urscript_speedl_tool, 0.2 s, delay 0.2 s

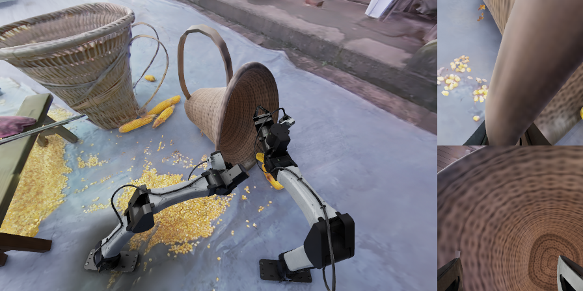R 187 490 568, -6 -6 100, 40 91 8, 69. L 29 707 465, -6 47 88, 90 -36 25, 20. Camera 900, 2 77 63, 100 -2 0

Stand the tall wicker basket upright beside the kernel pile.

speedl(in_tool([-0.012, 0.137, -0.031, -0.17, -0.07, 0.17]), a=5) # right
rq_move(79) # right
speedl(in_tool([0.002, 0.000, 0.000, 0.00, 0.00, 0.00]), a=5) # left
rq_move(255) # left
